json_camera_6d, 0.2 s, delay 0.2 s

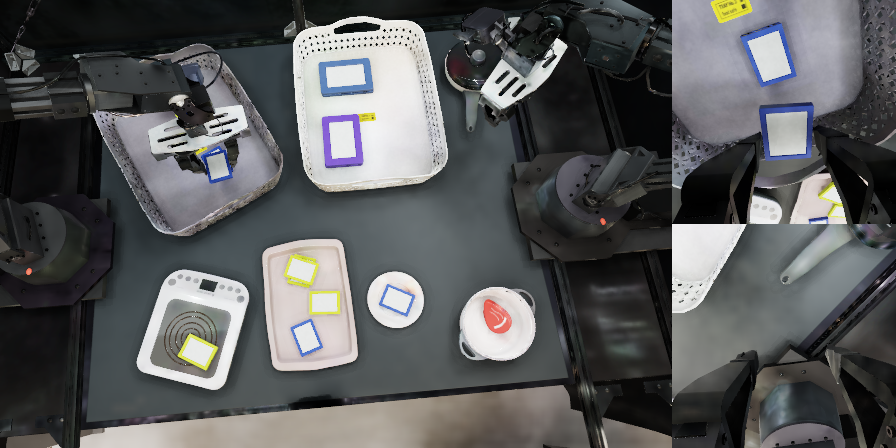R 279 -189 770, 2 29 96, 72 -67 19, 52. L -205 -101 799, 0 29 96, 96 -28 8, 40. Camera 833, -1 -28 -96
{"right": {"position": [0.279, -0.189, 0.770], "rotation": [-0.694, -0.685, 0.219, 0.719, -0.668, 0.190], "gripper": 0.052}, "left": {"position": [-0.205, -0.101, 0.799], "rotation": [-0.291, -0.915, 0.279, 0.957, -0.279, 0.080], "gripper": 0.040}}

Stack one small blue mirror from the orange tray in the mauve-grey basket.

{"right": {"position": [0.279, -0.189, 0.770], "rotation": [-0.695, -0.685, 0.218, 0.719, -0.669, 0.190], "gripper": 0.053}, "left": {"position": [-0.219, -0.119, 0.832], "rotation": [-0.522, -0.817, 0.246, 0.853, -0.500, 0.149], "gripper": 0.034}}
